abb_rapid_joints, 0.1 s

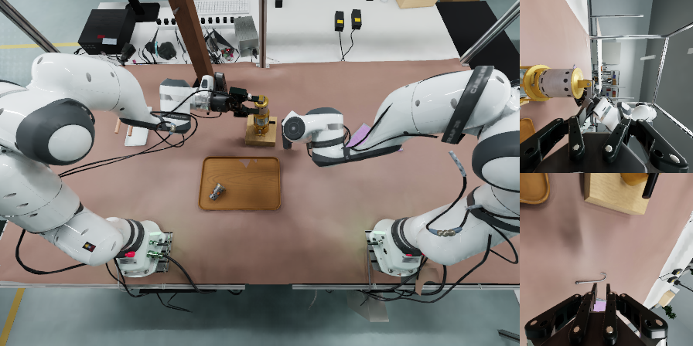R joints 30 15 18 -128 -55 128 -1, 438 -212 124, 45 -38 -81, 89 11 44, 21. L joints -29 20 3 -121 -105 102 52, 457 32 297, -14 -99 0, 1 0 100, 68. Camera -53 17 935, 35 1 -94, -1 -100 -1
T_ROB_R: MoveAbsJ [30.1,14.8,18.4,-128.3,-54.8,128.2,-0.6], vmax, fine, tool0;
T_ROB_R: g_MoveTo 20.9;
T_ROB_L: MoveAbsJ [-28.9,20.4,2.5,-121.2,-104.7,101.6,52.3], vmax, fine, tool0;
T_ROB_L: g_MoveTo 68.0;

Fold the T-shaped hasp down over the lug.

T_ROB_R: MoveAbsJ [28.1,8.6,13.8,-132.9,-37.6,131.5,14.0], vmax, fine, tool0;
T_ROB_R: g_MoveTo 20.2;
T_ROB_L: g_MoveTo 68.1;
